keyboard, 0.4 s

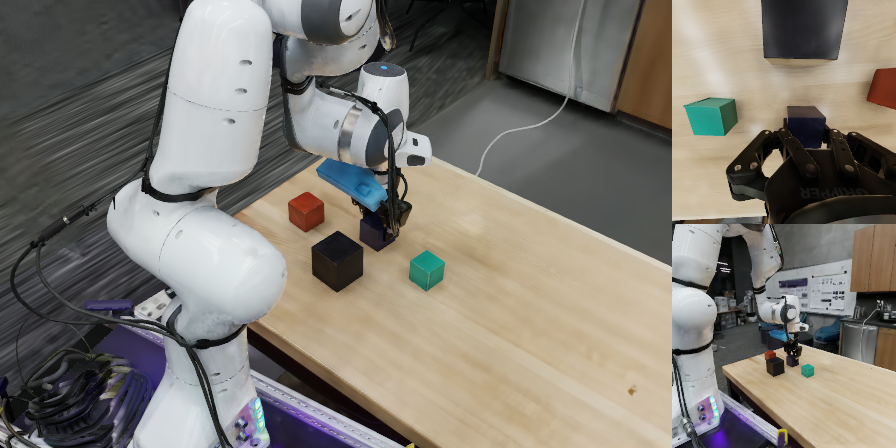R 79 940 1099, 0 100 0, -69 0 72, 50. Camera 969, 0 64 76, 100 0 0

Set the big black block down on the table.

> a19 r33 s24 z39
